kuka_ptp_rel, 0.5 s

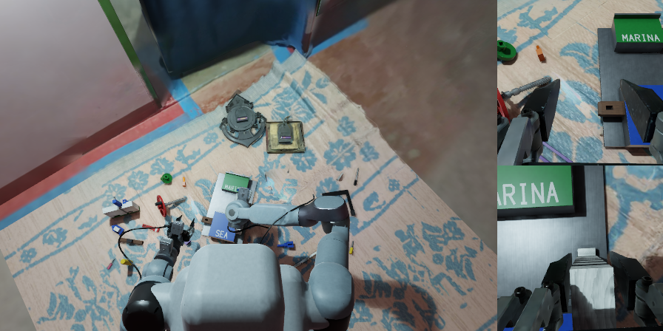R joints -14 75 -73 82 122 12 67, 397 -4 82, 32 -9 -94, -23 -97 1, 36. L joints 113 -68 -34 -120 -15 17 5, 305 237 219, 76 -18 -62, -23 -97 0, 53. Camera 48 -24 1555, 35 0 -94, 0 -100 0

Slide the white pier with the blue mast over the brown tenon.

R: PTP_REL {A1 1.83, A2 -1.56, A3 0.59, A4 6.61, A5 0.27, A6 1.52, A7 4.67}
R: GRIP(36.3)
L: PTP_REL {A1 -1.78, A2 13.18, A3 -8.11, A4 4.85, A5 -4.28, A6 2.93, A7 11.98}
L: GRIP(50.6)
